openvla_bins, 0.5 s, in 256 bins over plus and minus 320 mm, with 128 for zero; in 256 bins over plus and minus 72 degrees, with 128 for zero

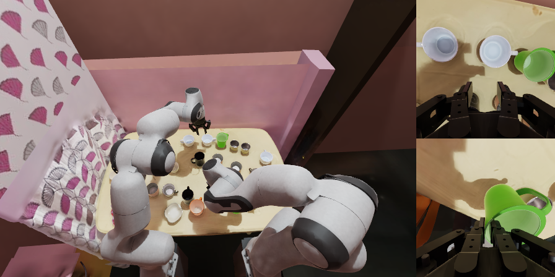R 123 352 962, 36 75 55, 74 -59 32, 7. L -41 -41 1198, 12 61 78, 98 -19 0, 36. Camera 1096, -2 -62 -78

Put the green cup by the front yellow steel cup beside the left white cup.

119 100 111 127 112 108 0 75 140 113 128 128 128 107
